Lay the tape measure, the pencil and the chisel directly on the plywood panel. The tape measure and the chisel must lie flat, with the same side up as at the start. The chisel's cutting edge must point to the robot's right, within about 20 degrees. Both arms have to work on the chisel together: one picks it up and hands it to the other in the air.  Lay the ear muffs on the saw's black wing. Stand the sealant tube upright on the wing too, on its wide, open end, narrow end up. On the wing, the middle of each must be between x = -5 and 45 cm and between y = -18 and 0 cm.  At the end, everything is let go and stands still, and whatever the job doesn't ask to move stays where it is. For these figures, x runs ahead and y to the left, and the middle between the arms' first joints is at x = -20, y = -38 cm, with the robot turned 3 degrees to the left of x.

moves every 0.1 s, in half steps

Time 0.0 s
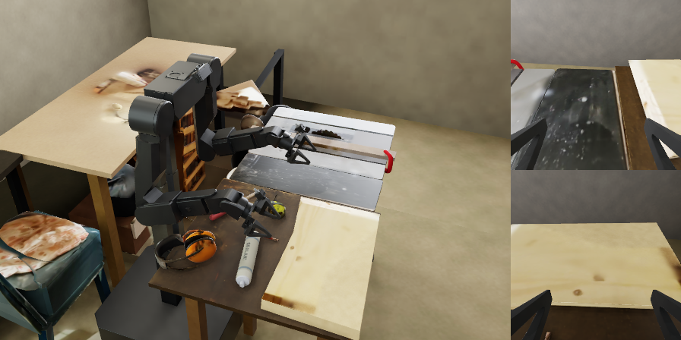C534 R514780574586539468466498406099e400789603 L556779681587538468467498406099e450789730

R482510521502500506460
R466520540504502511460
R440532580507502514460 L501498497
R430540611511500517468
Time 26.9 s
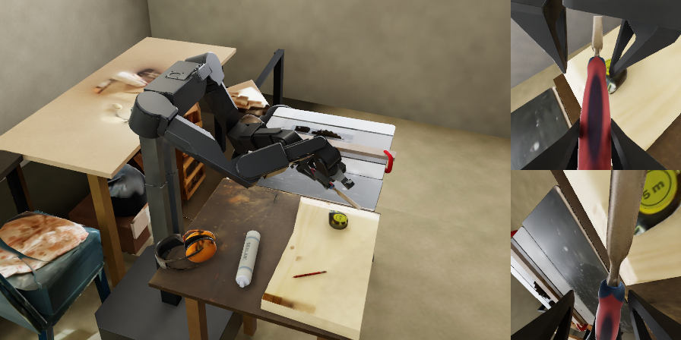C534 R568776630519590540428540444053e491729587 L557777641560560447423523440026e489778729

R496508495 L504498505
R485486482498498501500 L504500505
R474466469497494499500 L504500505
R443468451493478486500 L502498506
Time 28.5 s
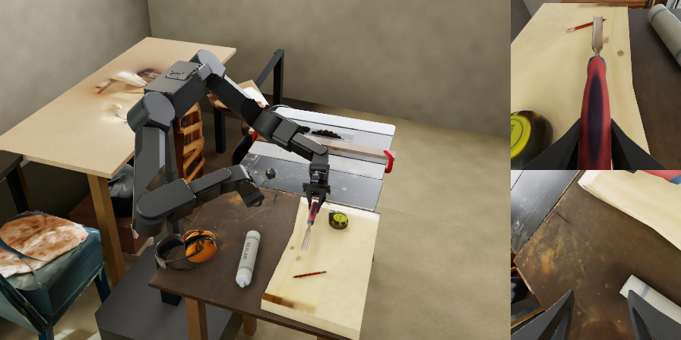C534 R495773602531584545545529415053e419725533 L551798614481555418403504525026e519754713

R360528443486464484500 L509558497510508509490
R355534447487464488500 L508546510506502504490
R353536448486466492500 L505534509
R354534445486468492500 L501520502
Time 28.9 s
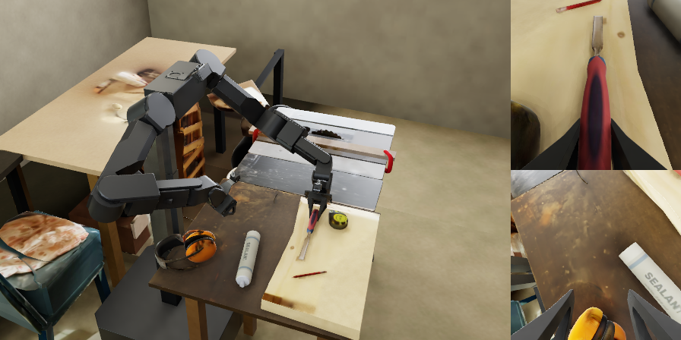C534 R471776592533582547571511430053e396707530 L551806615477557421404500528026e522749706

R355530447487468494500 L501512497
R355530447488470496500 L503506497
R358528450490472495500 L502504499
R359528452490474497500
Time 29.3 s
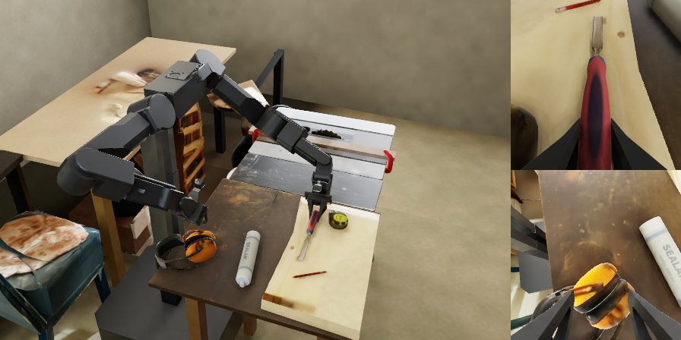C534 R450779584532582548585497447053e385689533 L551807614477556421404500528026e522748705

R361526451489474498500
R362526455489474498500
R364524456490474497500e512434515
R368530461491474499500e520456508
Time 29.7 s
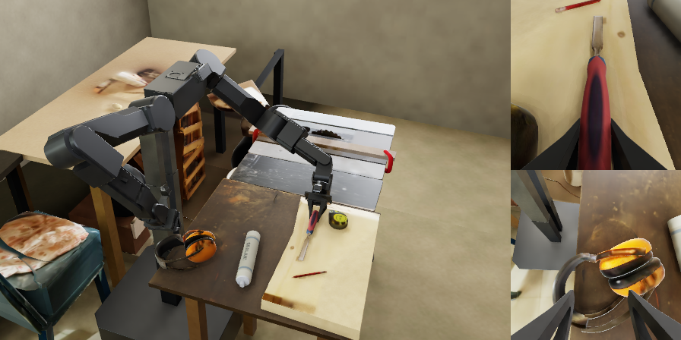C534 R428782577530581550594484470053e382674537 L551807614477556421404500528026e522748705

R367536457490474502500
R412540470492484501500
R438546482494494507500
R472530493
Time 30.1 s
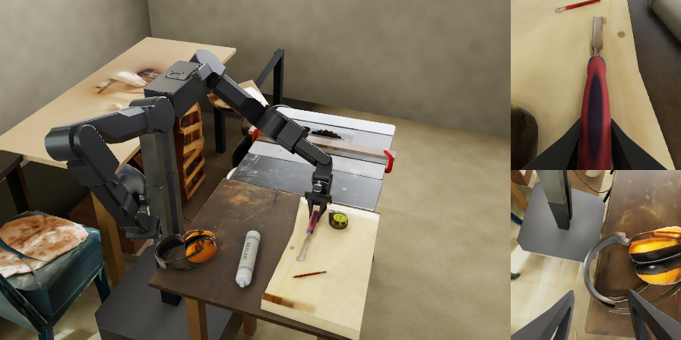C534 R413788572526583549597479484053e384673536 L551807614477556421404500528026e522748705

R482520498
R485510495
R487508494
R485508495
R485508495
R485508495
R487506494
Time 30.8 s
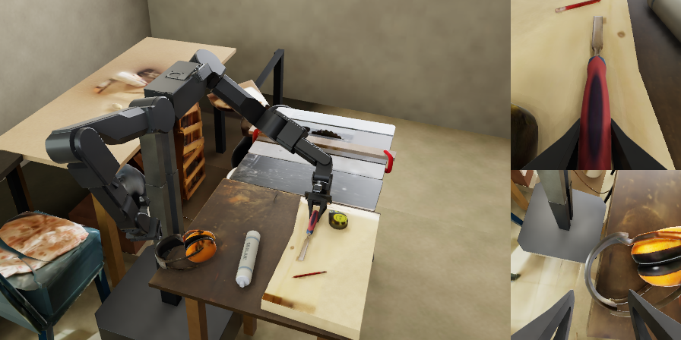C534 R412789572526583549597479485053e385674536 L551807614477556421404500528026e522748705

R487506494
R488506496
R488506496
R489506498
R489506498
R489504498
R489504498
R489506498
R489506498
R489504498
R489504498
R480520503499504503500 L500500500500500500528
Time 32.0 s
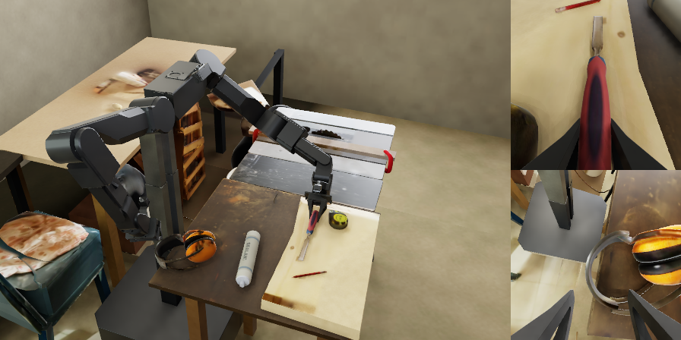C534 R412790572526583548596479484053e385676535 L552807614477556420404501528027e522748705

R472536510499508503500 L500500500500500500528
R476572528502506506500 L498500501501500502526
R492594537502502506500 L494500502499502503506
R504588535 L495502504
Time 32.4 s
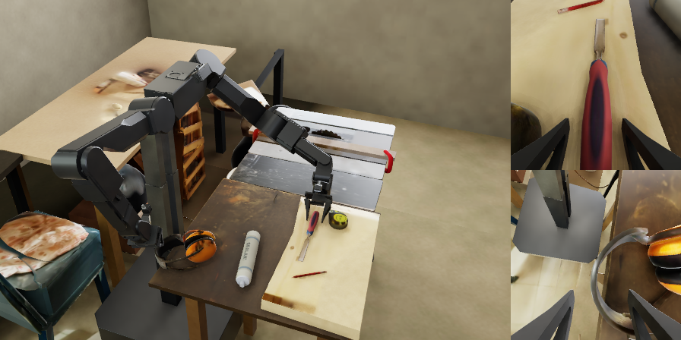C534 R412802577528583548596479481053e387688532 L552806613478556420404501527053e522748705

R499568526 L497502503
R488546509 L501488515
R486534503 L502472523
R484522504 L507448530
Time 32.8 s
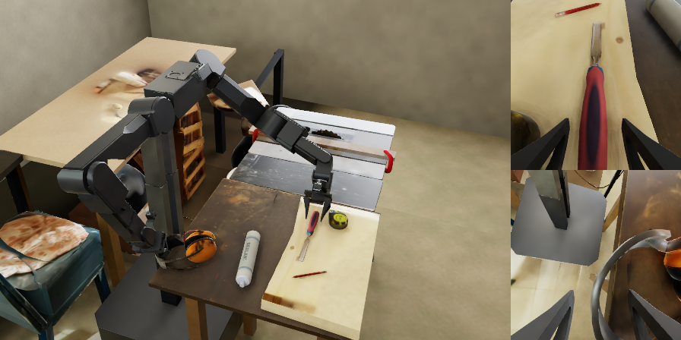C534 R414810580527583548596479481053e389697531 L551802613476557421404500529053e522749706

R484512504 L516438543
R483506500 L515454546
R482506498 L508466538
R482506498 L500484523
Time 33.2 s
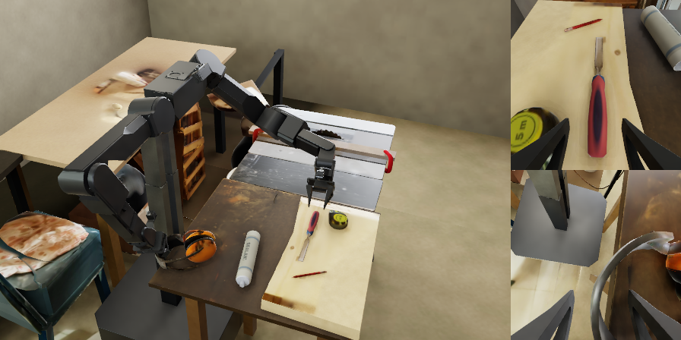C534 R414811580527583548596479481053e390698531 L553793617477556420404501529053e522749712

R482506498 L502496516
R482506498 L502508518
R482506498 L502508518
R487504499 L502508518
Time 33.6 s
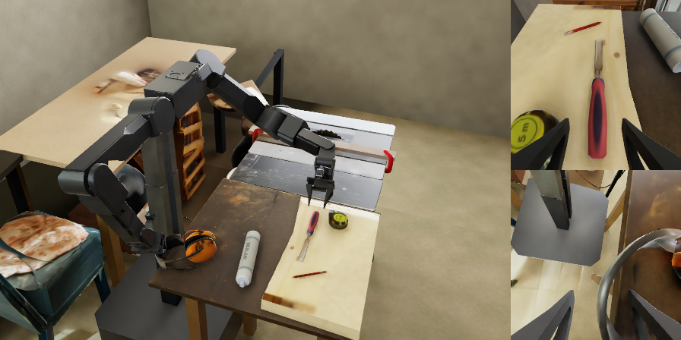C534 R412811580527584548596480481053e390699531 L553792617477556420404501529053e522749712

R496502500 L502508518
L502508518
L502508518
L503504514
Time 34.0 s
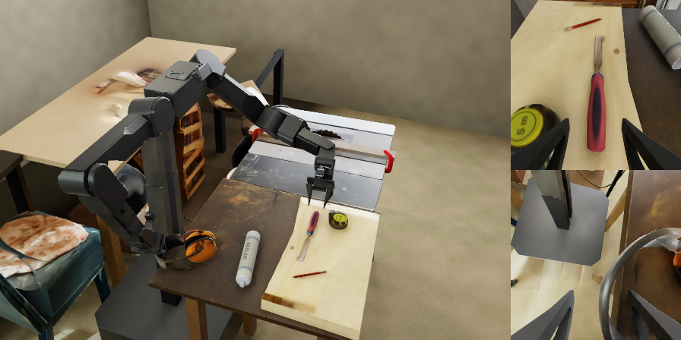C534 R412811580526584548596481481053e390699531 L553793618477556421404501528053e522749713

L500500504
hold
hold
hold
hold
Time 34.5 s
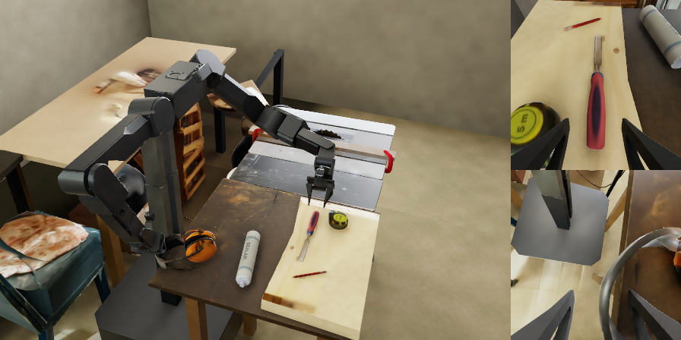C534 R412811580526584548596481481053e390699531 L553793619477556421404501528053e522750714

R500500500500500500460
R500500500500500500460
R500500500500500500460
R500500500500500500480
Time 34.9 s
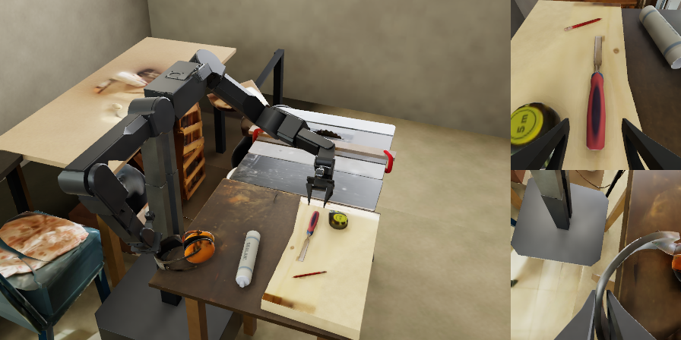C534 R412811580527584548596480481011e390699531 L553793619477556420404501528053e522750714

R500500500500500500490
R500500500500500500490
R500500500500500500490
R504472500 L507492525500496500500
R509442501499500498490 L512482549500490500500
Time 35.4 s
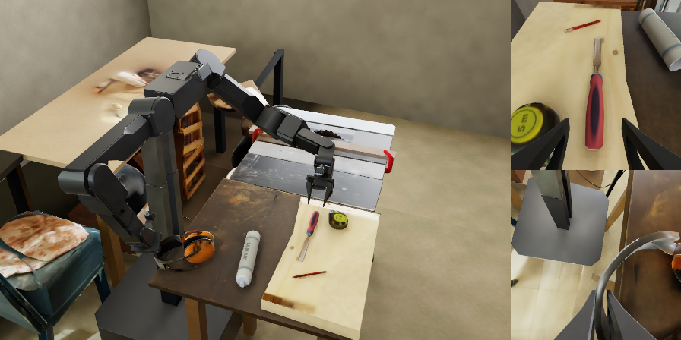C534 R411810580526584548596481481011e389697531 L553791621478556420404500527053e521750717

R527410526499498496490 L524486594499484498500
R545390547498496494490 L529488619499480498500
R582404596507492489490 L529492632499478498500
R598426622508490486490 L529490632499478496500
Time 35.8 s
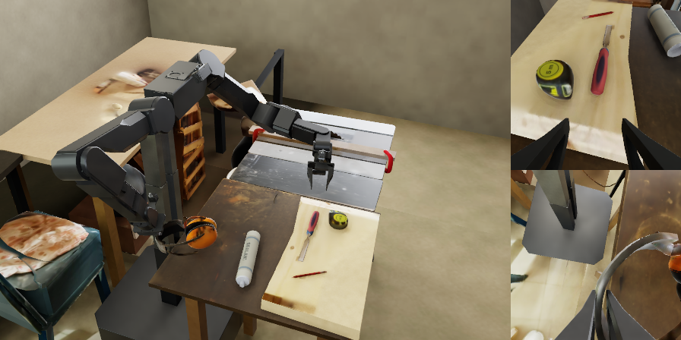C534 R415796588521587544598485484010e388689532 L559789644489555417401500513053e515754737

R601454635508490486490 L529490630499478496500
R601466646512488487490 L529492632499478496500
R598476645512488487490 L530490634499476498500
R597480635510488486490 L530492634500476500500
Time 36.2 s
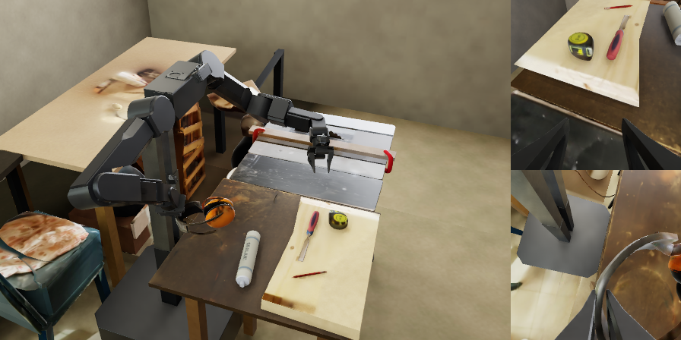C534 R428795609519587546598485488010e393707530 L563788667501554416400500499053e508753754

R593486630508488488490 L531494636500478500500
R594488627508490488490e583666540 L532496638500476500500
R594488627508490488490e592662558 L532498639500474500500
R589492625507492491490 L531502642501474502500
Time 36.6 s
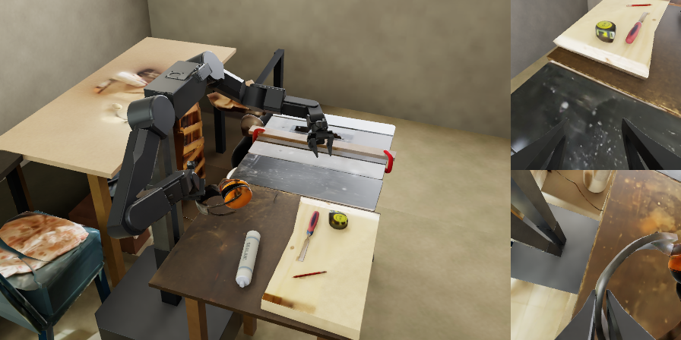C534 R445795636518585549598483495010e412742540 L569785695516551416402501482053e499747770

R581498621504492494490 L532504639501474502500
R587498615504492494490 L534504639501474502500
R584500618504492494490 L526508612503478503500
R583502614502492495490 L521508586503482503500
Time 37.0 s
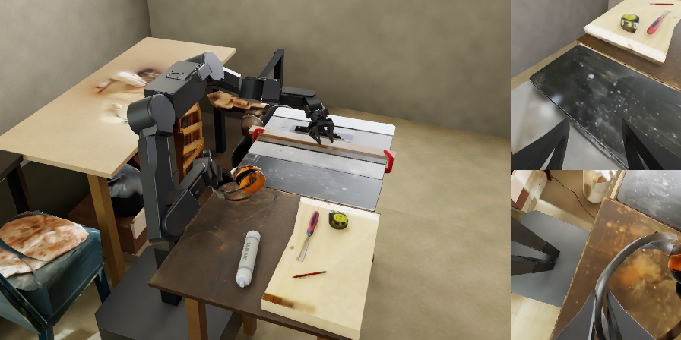C534 R457796656516585551598482500010e431762556 L574784716526551418405501470053e495741778

R581502615503492497490 L510506543501490502500
R584502612500492496490e595540612 L506510521
R585504614500492496490e591528614 L502510510
R585506616501494497491 L503508508
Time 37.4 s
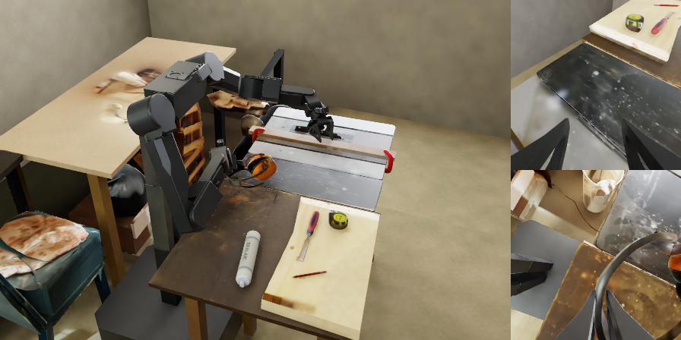C534 R469799680512584553598482506010e449772579 L575784720529550418406500467053e494740779

R591510609500494496491 L503508508
R589516608499494496491 L503508508
R568528586497494497491 L503508508
R556534565 L503508508
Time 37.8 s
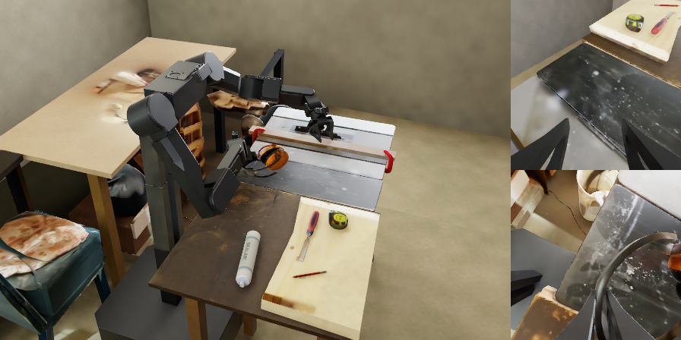C534 R484803703510584554598482510010e464772600 L575784720529550418406500467053e494740779

R536536529497498499491 L503508508
R522532513 L503508508
R518522502 L502506506
R513512501 L501504504
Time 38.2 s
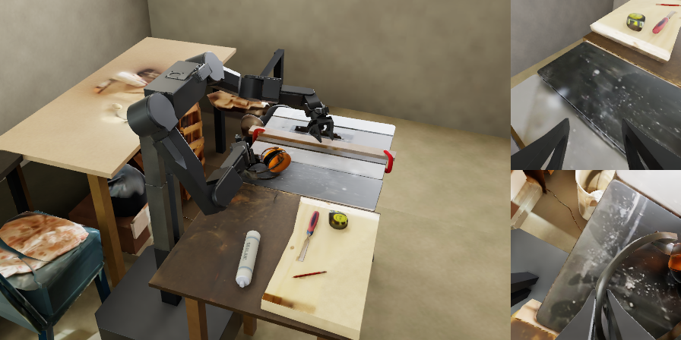C534 R487809706510584554598482511010e465771604 L575785721529551419406500466053e494740779

R510514498 L501504502
R507518495
R506516493
R508514493
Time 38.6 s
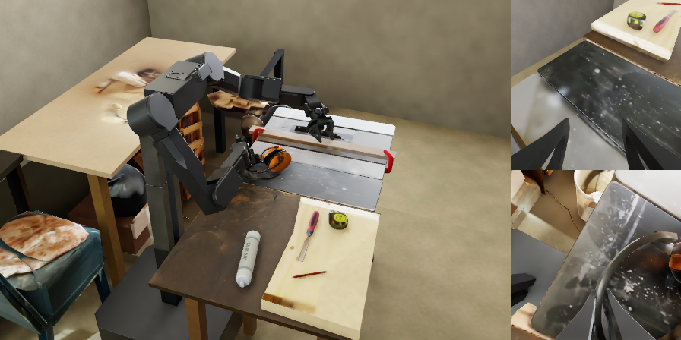C534 R487809707510583555597481511010e466771605 L575785721529551419406500466053e494740779

R507512491
R507512491
R507512491
R507512491
R507512491
R507512491
R507512491
R507512491
R507512491
R507512491
R507512489
R505512490
R505512490496502501536
R505510492496502501536
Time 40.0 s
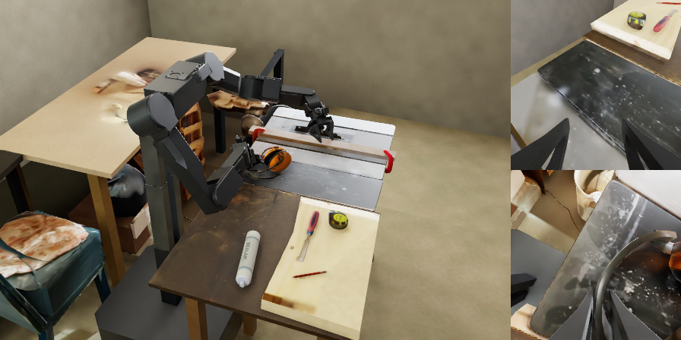C534 R487810707510583555598481511016e466771605 L575785721529551419406500466053e494740779

R505508492497500499529
R503496497501500497509
R501496497
R503494497
R503494497
R503462490
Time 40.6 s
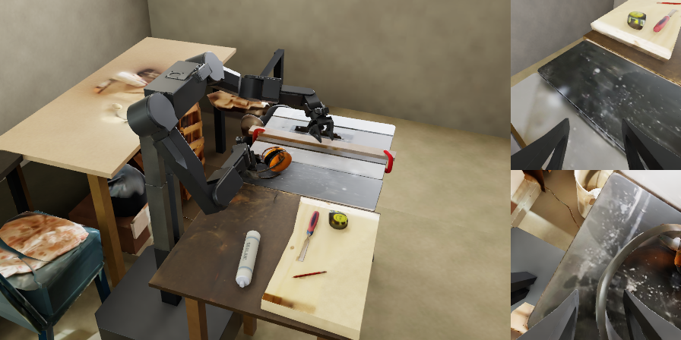C534 R487812706510585552598482511044e466771604 L575785721529551419406500466053e494740779

R501428485503500497500
R500404455509500495500
R512402412506504493500
R515432367502510493534
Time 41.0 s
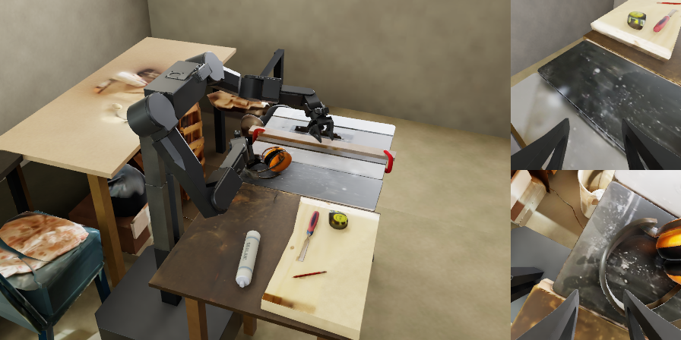C534 R486799696509584553598483510050e464769595 L575785721529551419406500466053e494740779

R512446359502510493534
R503456358502508495522
R508458359502508493500
R507462357500508496500
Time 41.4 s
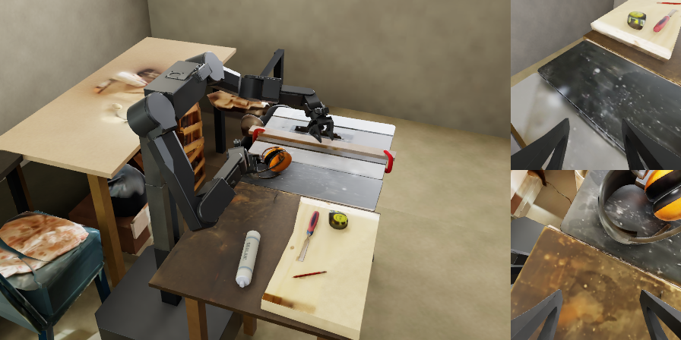C534 R486795669512584552599484505077e455763571 L575785721529551419406500466053e494740779

R506466355498508494500
R510468354498508494500e424440392
R508468354498508494500e418436400
R511472355498512494500
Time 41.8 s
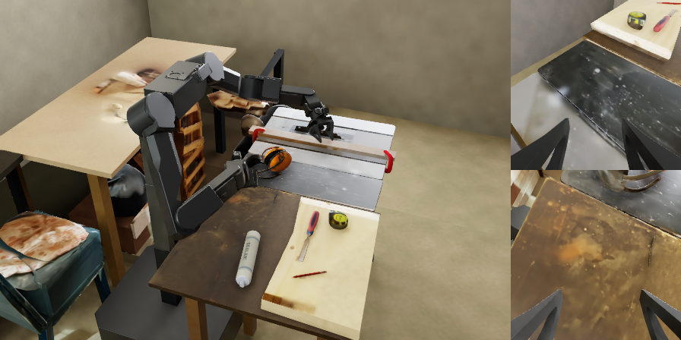C534 R486792642514585551599484500077e442751551 L575785721529551419406500466053e494740779

R506474353497510497500
R509472352496510495500
R515472350496512495500
R512478348494514496500
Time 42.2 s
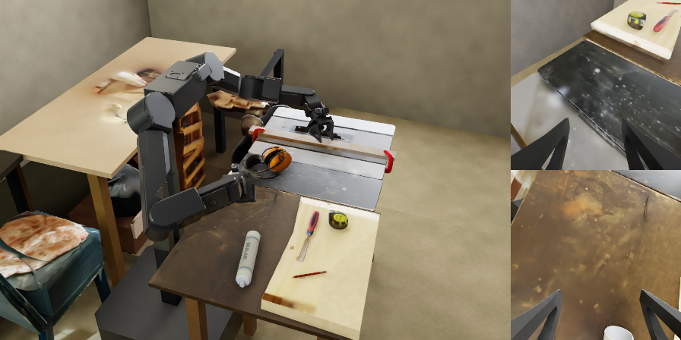C534 R484789620515584552599484498077e428739539 L575785721529551419406500466053e494740779

R515478343492514496500
R514476346494514496500
R517476344493514494500
R513478344492514496500
